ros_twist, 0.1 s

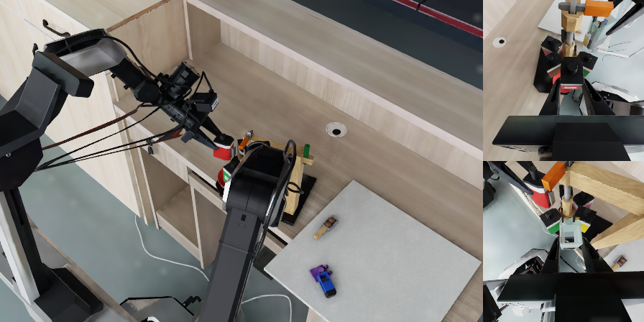R 422 -101 180, 51 63 -58, 76 -65 -4, 34. L 453 48 180, 25 -77 -58, -94 -33 5, 34. Camera -151 -547 1073, 50 43 -75, 65 -76 0

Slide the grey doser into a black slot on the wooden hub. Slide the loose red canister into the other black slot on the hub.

right_twist: {linear: {x: 0.022, y: 0.023, z: 0.001}, angular: {x: 0.00, y: 0.00, z: 0.00}}
right_gripper: {position: 0.000}
left_twist: {linear: {x: 0.006, y: -0.009, z: 0.003}, angular: {x: 0.00, y: 0.00, z: 0.00}}
left_gripper: {position: 0.000}
